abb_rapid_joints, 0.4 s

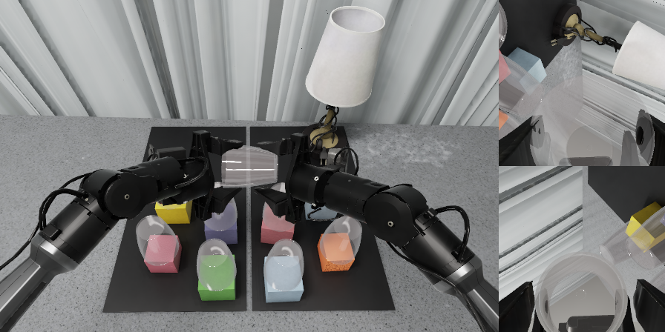R joints 30 79 -78 26 32 89, 327 -19 265, 60 70 -38, -54 1 -84, 76. L joints -31 81 -80 -27 32 -85, 330 35 267, 64 -65 -40, 53 -1 85, 75. Camera -22 4 699, 63 1 -77, 1 -100 0
T_ROB_R: MoveAbsJ [30.3,79.1,-78.1,26.4,32.2,88.7], vmax, fine, tool0;
T_ROB_R: g_MoveTo 76.2;
T_ROB_L: MoveAbsJ [-31.1,81.2,-80.2,-27.3,31.6,-85.0], vmax, fine, tool0;
T_ROB_L: g_MoveTo 74.6;

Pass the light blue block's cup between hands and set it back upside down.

T_ROB_R: MoveAbsJ [30.3,79.2,-78.2,25.7,31.8,88.7], vmax, fine, tool0;
T_ROB_R: g_MoveTo 62.1;
T_ROB_L: g_MoveTo 67.7;
